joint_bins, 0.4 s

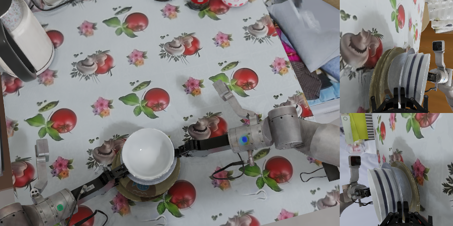R joints 23 46 -61 -94 119 36 3, 326 -14 61, 12 90 -42, -5 -42 -91, 4. L joints -4 67 48 -104 -122 28 -13, 311 115 62, 31 -86 -42, 14 -39 91, 4. Camera 133 52 878, 34 -9 -94, -24 -97 0

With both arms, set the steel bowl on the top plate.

128 127 127 131 125 128 131 0 128 125 129 131 131 128 126 0
